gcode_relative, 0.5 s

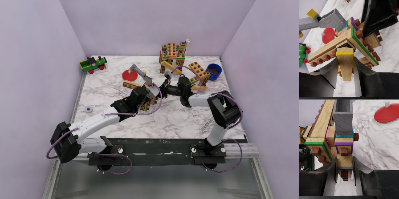R 335 14 141, 31 94 -15, 81 -34 -48, 31. L 285 90 200, 80 -34 -49, -58 -65 -49, 31. Camera -161 69 939, 48 -3 -87, -1 -100 2

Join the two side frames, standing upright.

T1 G91 G1 X-0.9 Y0.6 Z1.9 A0.3 B-0.2 C0.4 S47.9
T2 G91 G1 X0.5 Y-0.4 Z1.1 A-0.1 B-0.1 C0.3 S0.0
